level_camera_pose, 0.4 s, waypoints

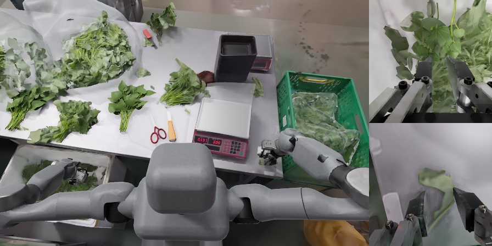R 441 1083 339, 1 100 1, 11 -1 99, 35. L -640 1296 286, -17 98 5, -28 0 -96, 19. Camera 1095, 0 88 47, 100 0 0
R610771335501600501511499599035 L340824321483598505472500404019

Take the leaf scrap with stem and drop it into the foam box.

R610766334500600500511500599030 L341819322483598505472500404019
